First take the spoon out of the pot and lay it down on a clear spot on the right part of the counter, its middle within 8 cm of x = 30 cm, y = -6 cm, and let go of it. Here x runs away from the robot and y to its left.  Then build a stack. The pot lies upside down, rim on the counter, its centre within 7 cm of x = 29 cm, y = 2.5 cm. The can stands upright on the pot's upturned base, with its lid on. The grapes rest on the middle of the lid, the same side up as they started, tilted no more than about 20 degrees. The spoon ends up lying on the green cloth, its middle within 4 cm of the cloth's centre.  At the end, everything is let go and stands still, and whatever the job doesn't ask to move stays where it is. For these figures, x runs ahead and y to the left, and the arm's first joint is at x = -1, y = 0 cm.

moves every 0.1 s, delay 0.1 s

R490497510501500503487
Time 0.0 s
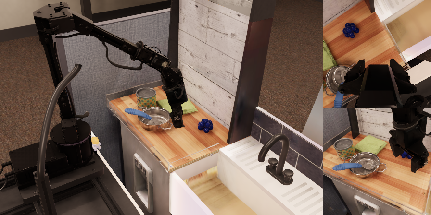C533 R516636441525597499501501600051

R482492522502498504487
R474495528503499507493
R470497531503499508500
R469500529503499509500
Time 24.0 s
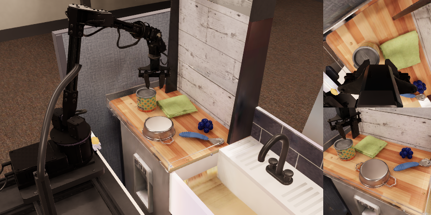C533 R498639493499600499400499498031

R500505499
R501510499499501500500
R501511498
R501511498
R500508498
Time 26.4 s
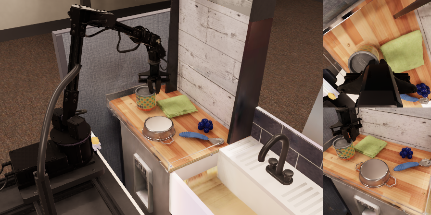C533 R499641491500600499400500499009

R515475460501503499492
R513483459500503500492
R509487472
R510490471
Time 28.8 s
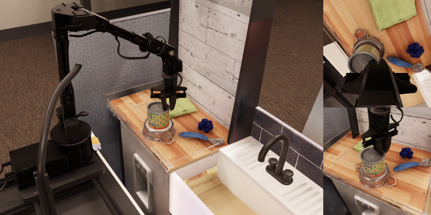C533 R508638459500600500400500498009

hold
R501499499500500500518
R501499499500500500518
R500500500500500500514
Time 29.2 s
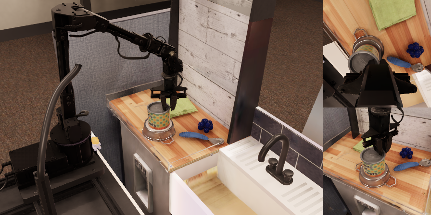C533 R508638459500600500400500498018

hold
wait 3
R502489501501500498500
R505478502502500496500
R517479502500504498525
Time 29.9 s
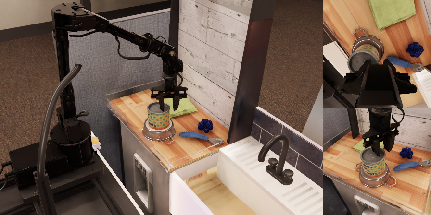C533 R508637459500600500400500498025

R529482502498508501525
R535498502499510502515
R535514500499511502500
R529517499498509502500
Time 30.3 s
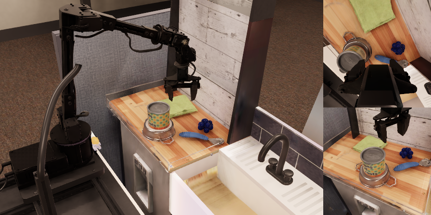C533 R519632461502600501400502505050

R528518500499508502500
R526518501500508501500
R523519500499508501500
R516513499499506501500
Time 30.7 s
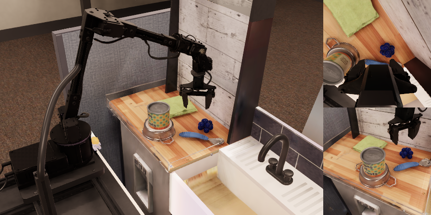C533 R529638461500600500401500514050

R512511500499505501500
R511511499500505500500
R510511499500504500500
R509509499500504500500
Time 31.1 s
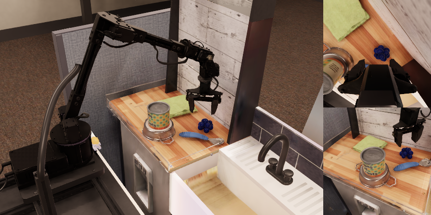C533 R533642461499600499402499518050

R508507500500504500500
R506505500500503500500
R503506499
R501507499
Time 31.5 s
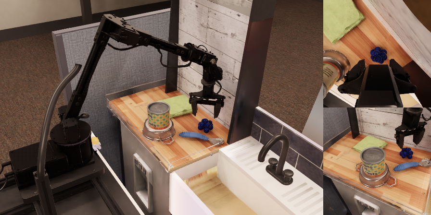C533 R535645461499600499402499520050

R500508499
R500506499
R499504498
R499503498
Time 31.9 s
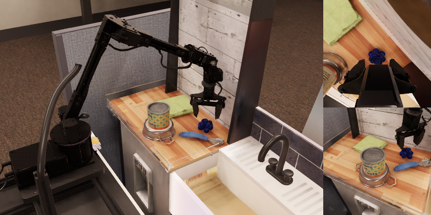C533 R536646461501600500402501521050

R500502499
hold
R500502499
hold
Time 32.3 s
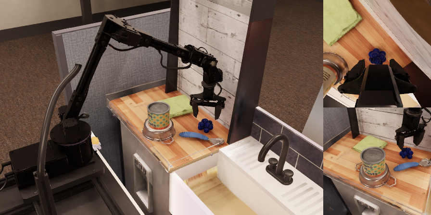C533 R536646461500600500402500521050

hold
hold
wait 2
R499509499500501502500
R499515499500502502500
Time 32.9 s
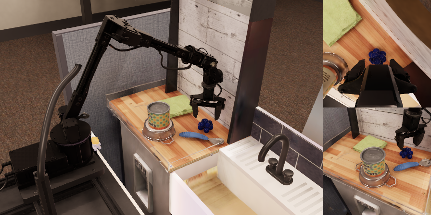C533 R536647461500600499402500522050

R498514499
R498512500
R499510501
R499510502
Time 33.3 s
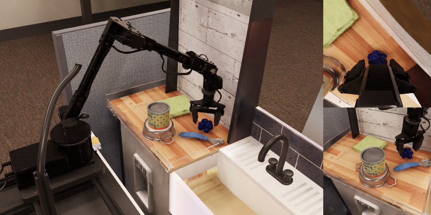C533 R536652461499600499403499523050

R499509502
R499506502
R499506502
R499507502501499500500
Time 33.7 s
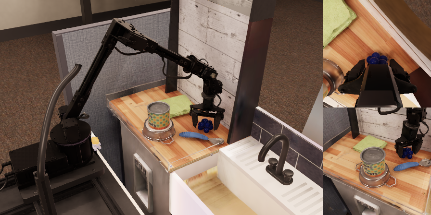C533 R536655461499600499403499524050

R499507503
R499504502501499500460
R500501502500499500460
R499500502500500500460
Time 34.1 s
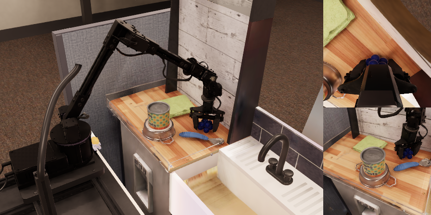C533 R536657461499600500403499524045

R499500502500499500460
R499500501500499500460
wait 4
R503490501501499498490
R506480502502498497490
R498465502501505497490
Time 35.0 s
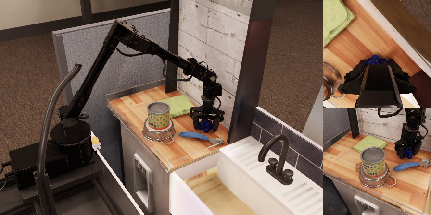C533 R536657461499600500403499524044

R489451502500511499490
R477445500500515499490
R467449497500516500490
R462460498500514500490
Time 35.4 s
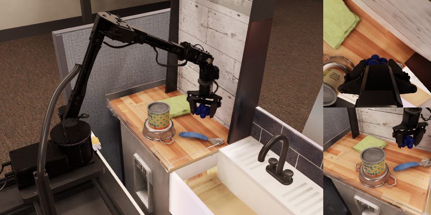C533 R531642460500600500409500541044

R465469499500511499490
R465475498499510500490
R477483499499506500490
R475488498500507500490
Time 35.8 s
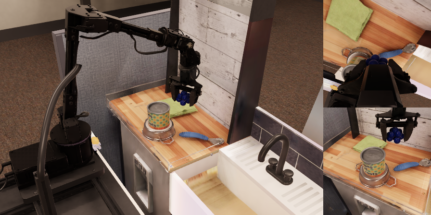C533 R519632460500600500417500556044

R467492497500510501490
R465491497500510500490
R475492500500506499490
R483500501500506499490
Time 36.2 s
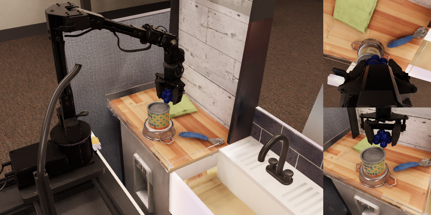C533 R508630458498600500425499567044

R486506500500507500490
R488508500500506499490
R491506501501505499490
R492504501501504499490
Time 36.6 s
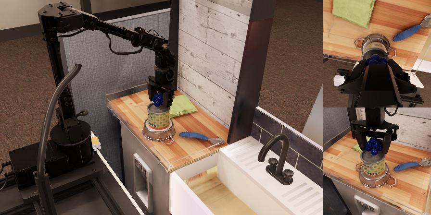C533 R502633458497600499432499574044

R495501501
R499501502
R501502503
R501504502500501499490
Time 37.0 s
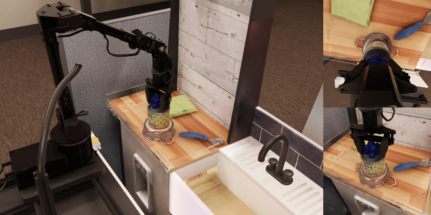C533 R501634458498600500434499575044

R500506501
R500505502
R500503501
hold
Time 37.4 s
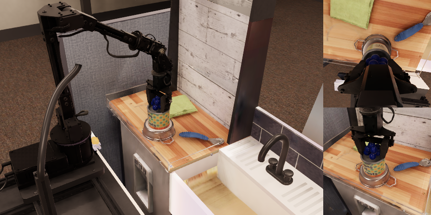C533 R502636458499600500435499576044

hold
hold
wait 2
R499500501500500500514
R499500501500501500507
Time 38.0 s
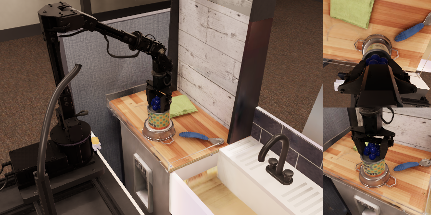C533 R502636459499600500435499576044

R500500500500500500506
hold
hold
hold
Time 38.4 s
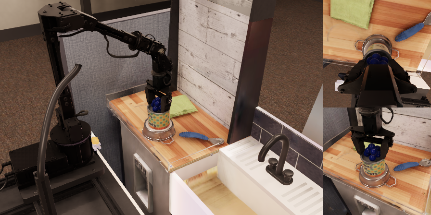C533 R502636459499600500436499577050

R503484500501500498500
R507469501502499496500
R508466497501507497488
R510466494501515498488
R515482491499518501493
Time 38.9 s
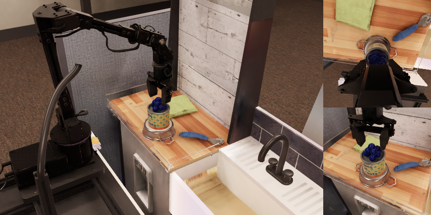C533 R503628459500600501439499579042

R523494487498520502500
R526504487498520502500
R526512487499520502500
R525515488499520501500
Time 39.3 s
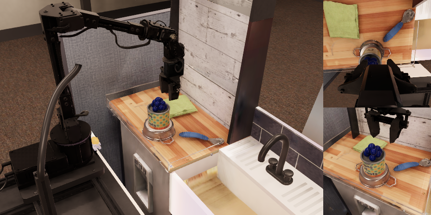C533 R510626456499600500460500592039

R524516489499521500500
R523518490500520499500
R522520490500519500500
R521521490500519500500
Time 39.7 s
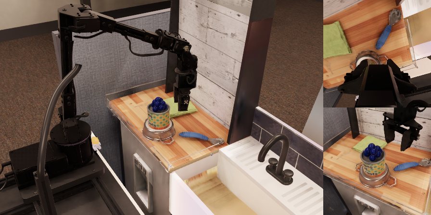C533 R518633453498600500486500599039

R519521491500519500500
R512513493499512500500
R510512495500511500500
R510512496500512499500
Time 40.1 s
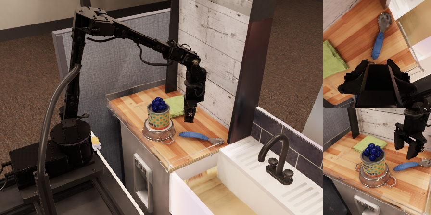C533 R523640451497600499506501600039

R509513495500511500500
R507510495500509500500
R506508496500508499500
R505506497501508499500
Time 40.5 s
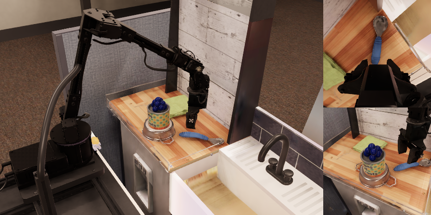C533 R525645450497600499519501598039

R504507497500507499500
R503507496500507500500
R502507497500507500500
R503506496500507500500
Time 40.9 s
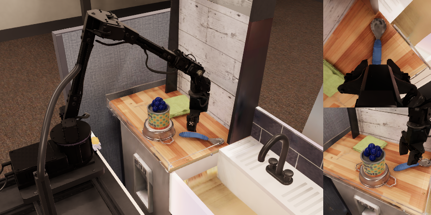C533 R526647450499600500527501596039

R503504497501504500500
R502502497
R502500496
R502500497
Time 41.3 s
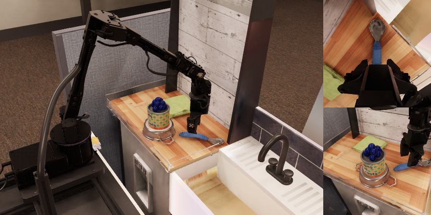C533 R527649450499600500530501595039

R502499497
R501500497
hold
hold
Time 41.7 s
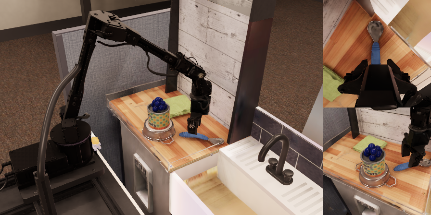C533 R527649449499600500531501595039

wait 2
R499506502
R497512504500500501500
R496513505
R496510504499499502500
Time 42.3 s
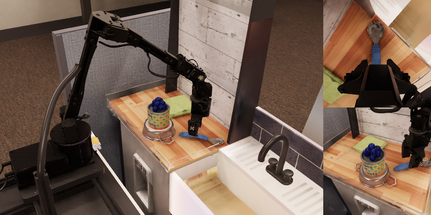C533 R528651449499600500531500595039

R497508503
R499508502500499500500
R499508503
R499508502
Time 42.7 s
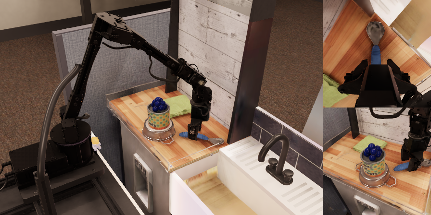C533 R528654449499600500531500595039

R498509502500499500500
R498507502
R498503502500499500461
R498501503500499500461
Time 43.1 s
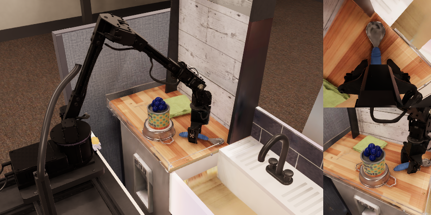C533 R528657449499600500531500595032

R499501502500499500475
R498501502500499500479
R498501502500499500479
R499500502500500500479
R499500502
R499500502
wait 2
R503491502500499498490
R506482502501498496490
R500470517501500497490
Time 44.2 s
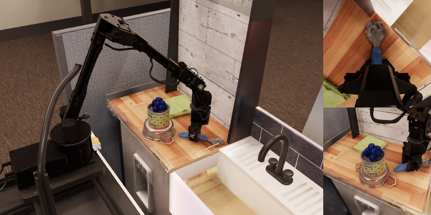C533 R528657449500600500531500595022

R493460532501502498490
R487458544501504498490
R486459549501505498490
R485470545500504500490
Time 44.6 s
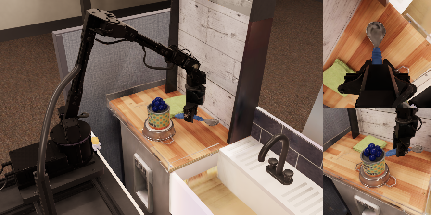C533 R524645461501600501537499593022

R487479539500503501490
R487484535500503501490
R487489535499504501490
R485494535498504502490
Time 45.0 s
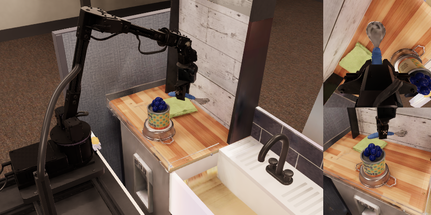C533 R520637476501600501544498590022

R484497535498504502490
R487511530498505502490
R490522525499505501490
R493526519499505501490
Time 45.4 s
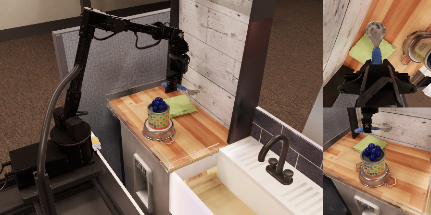C533 R515639488499600499551501586022

R496517513499504500490
R499513507500503500490
R502514504501503499490
R502514501500504500490
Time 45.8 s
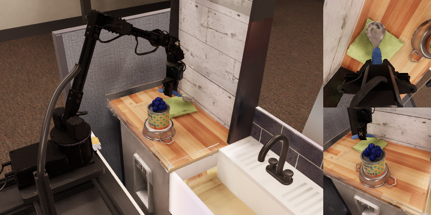C533 R513647493498600499555502584022

R501513500499503500490
R501510500
R501508499500502500490
R501506498
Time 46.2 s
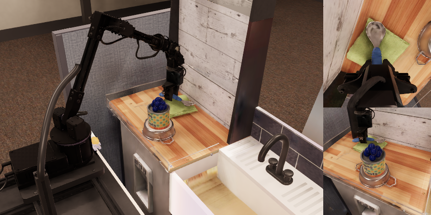C533 R513651494499600499557501582022

R502506499
R503507500
R503507500500502499490
R502504500
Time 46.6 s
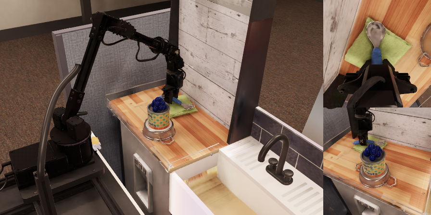C533 R513654494499600499558501582022

R502501500
R502500499
R502499499
R502499499
R502499499
R502499500
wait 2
R501500499500500500515
R501500499500500500515
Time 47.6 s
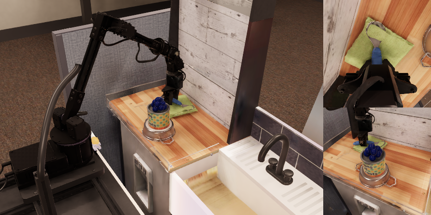C533 R513655494499600500559501581023

R501500499500500500512
hold
hold
hold
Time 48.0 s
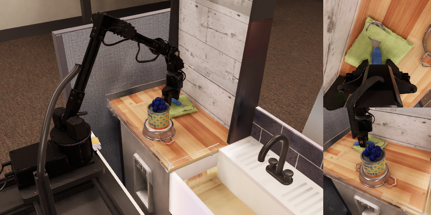C533 R513655494499600500559501581035

hold
R502485501502500499500
R504469502503500498500
R496463498501499499500
R488459495500498499500
R487468494
R490476494499500500500
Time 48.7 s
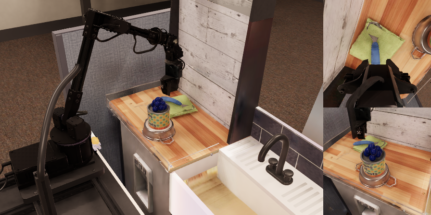C533 R512643493501600501559499581035

R492488496
R495494499
R497497499
R497498499
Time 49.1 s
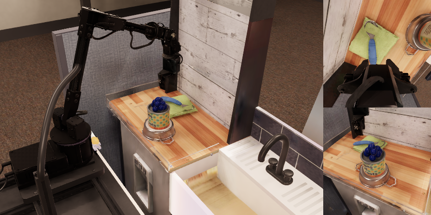C533 R510639492500600500559500581035

R497498499
R498497499
R499498500
hold
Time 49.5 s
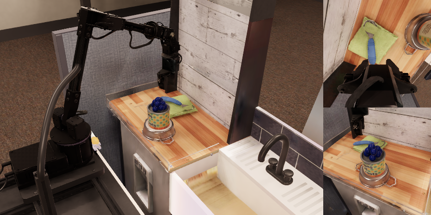C533 R509639492500600500559500581035

hold
hold
hold
hold
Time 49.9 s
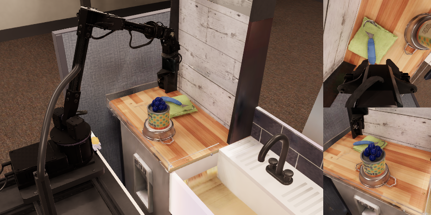C533 R509639492500600500559500581035

hold
hold
hold
hold
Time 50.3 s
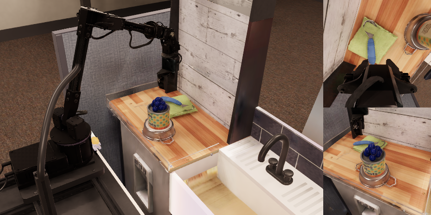C533 R509639492500600500559500581035

hold
hold
hold
hold
